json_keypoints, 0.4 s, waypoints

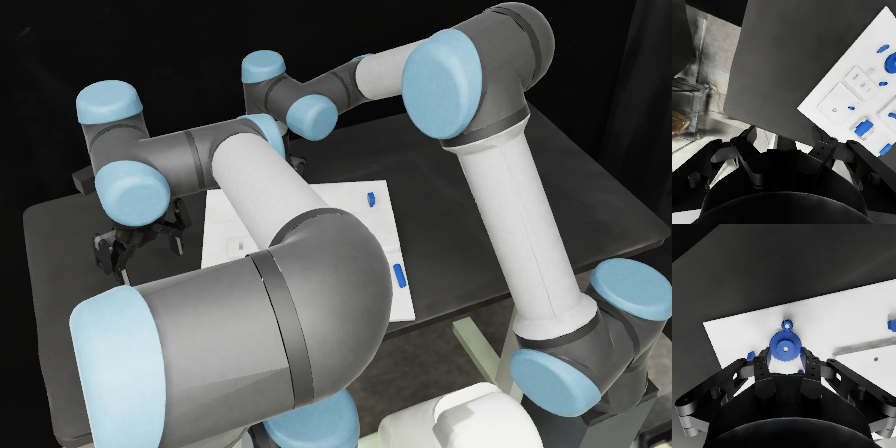R 597 89 56, 0 0 -100, -52 -85 0, 46. L 341 370 208, 0 0 -100, 34 -94 0, 85. Camera -441 413 974, 67 -30 -68, -41 -91 0
{"right": {"points": [597.0, 89.2, 176.0, 614.4, 116.9, 55.9, 580.0, 60.8, 56.1]}, "left": {"points": [341.6, 370.4, 328.5, 359.3, 320.7, 208.6, 323.7, 419.4, 208.4]}}

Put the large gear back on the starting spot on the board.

{"right": {"points": [597.1, 90.2, 156.3, 614.6, 117.8, 36.2, 580.1, 61.6, 36.4]}, "left": {"points": [341.6, 370.6, 328.6, 359.3, 320.8, 208.7, 323.8, 419.5, 208.4]}}
